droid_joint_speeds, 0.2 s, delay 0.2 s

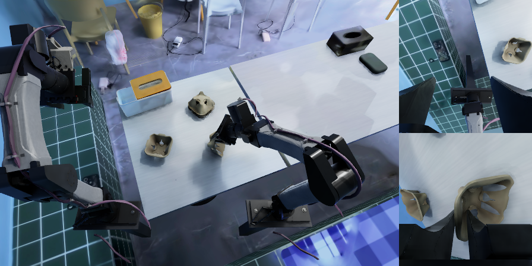R joints 31 85 43 -10 -8 54, 276 -85 73, 46 43 -77, -21 -80 -57, 17. L joints 12 86 110 -88 5 9, 270 357 309, 44 1 -90, 4 -100 0, 87. Camera -142 -7 858, 49 -2 -87, -1 -100 1

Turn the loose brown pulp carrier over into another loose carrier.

[0.00, 0.01, 0.02, -0.02, 0.00, 0.00, 1.00, 0.00, 0.00, 0.00, 0.00, 0.00, 0.00, 0.00]
